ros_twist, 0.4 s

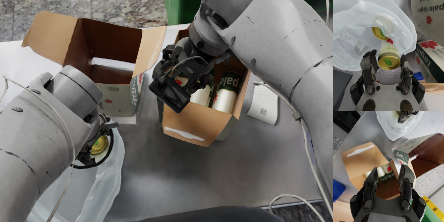R 470 -39 287, -12 43 -90, 71 67 23, 59. L 389 139 195, 1 1 -100, 74 -67 0, 61. Camera 180 7 912, 35 -4 -94, -12 -99 0

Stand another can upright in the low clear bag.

right_twist: {linear: {x: 0.032, y: -0.042, z: -0.009}, angular: {x: -0.21, y: -0.09, z: 0.17}}
right_gripper: {position: 0.059}
left_twist: {linear: {x: 0.000, y: 0.000, z: -0.053}, angular: {x: 0.00, y: 0.00, z: 0.00}}
left_gripper: {position: 0.032}
